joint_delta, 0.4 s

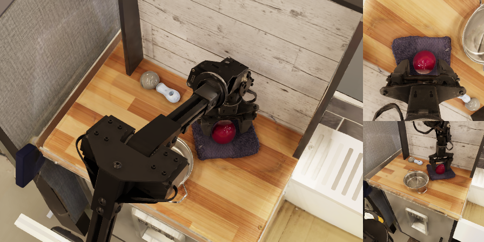R joints -4 28 6 1 57 -39, 365 -31 34, -1 0 -100, -55 84 0, 49. Camera -11 -151 832, 39 21 -90, 47 -88 0

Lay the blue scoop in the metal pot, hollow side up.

R492425515529536457496
